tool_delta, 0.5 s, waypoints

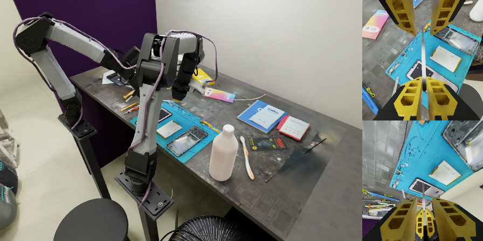R -12 505 754, -27 96 2, -15 -2 -99, 27. L -108 525 770, 67 73 -11, -15 -1 -99, 6. Camera 621, 0 64 77, 100 -1 0

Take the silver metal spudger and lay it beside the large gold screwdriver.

R541499448509503497501 L475489478502500498496
